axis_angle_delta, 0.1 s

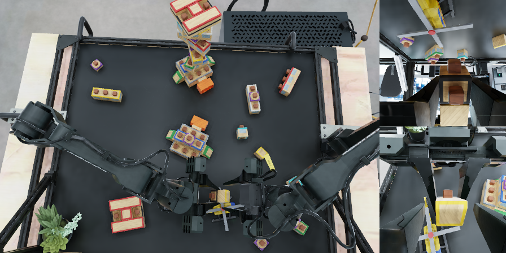R -176 -107 170, 1 82 -57, 100 -1 0, 56. L -176 -80 141, -1 -82 -57, 100 -1 0, 31. Camera -223 -13 959, 28 2 -96, 5 -100 0

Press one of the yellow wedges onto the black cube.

right position: 0.0 -0.7 1.3; rotation: 0.30 -0.60 -0.74 0.2; gripper: 5.7
left position: -0.1 0.1 -0.2; rotation: -0.37 0.71 0.60 0.2; gripper: 0.0
